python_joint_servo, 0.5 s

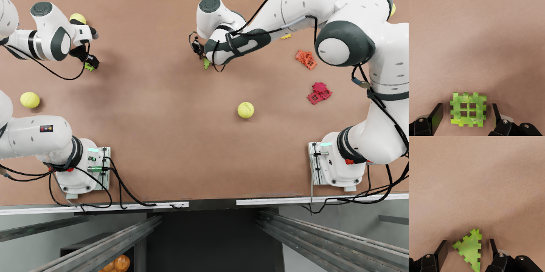R joints 40 44 12 -98 -13 141 89, 424 -6 9, 0 1 -100, -50 -86 -1, 61. L joints 5 17 -4 -150 8 167 24, 422 527 11, 1 0 -100, -51 -86 0, 69. Camera -168 23 1052, 22 -1 -97, -3 -100 0
right.servo_j([0.691, 0.763, 0.213, -1.705, -0.228, 2.462, 1.556])
right.gripper.move(0.061)
left.servo_j([0.093, 0.289, -0.076, -2.624, 0.133, 2.922, 0.423])
left.gripper.move(0.069)

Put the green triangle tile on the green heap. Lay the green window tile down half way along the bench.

right.servo_j([0.689, 0.754, 0.215, -1.714, -0.225, 2.459, 1.559])
right.gripper.move(0.062)
left.servo_j([0.093, 0.287, -0.076, -2.627, 0.133, 2.922, 0.423])
